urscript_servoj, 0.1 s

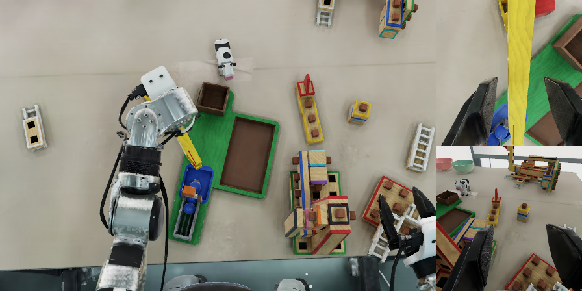R joints 125 -98 -55 -22 88 -67 10, 228 -291 160, 96 20 -19, 20 -98 0, 52. L joints -86 10 8 65 -86 55 87, 398 76 85, 25 6 -97, 46 -89 7, 45. Camera 78 5 928, 31 -1 -95, -2 -100 0
servoj([2.1800, -1.7119, -0.9581, -0.3762, 1.5434, -1.1622, 0.1763]) # right
rq_move(93) # right
servoj([-1.5015, 0.1701, 0.1385, 1.1342, -1.4992, 0.9529, 1.5172]) # left
rq_move(114) # left

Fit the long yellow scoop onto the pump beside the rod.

rq_move(90) # right
servoj([-1.4719, 0.1550, 0.0865, 1.1716, -1.4374, 0.9294, 1.4262]) # left
rq_move(115) # left
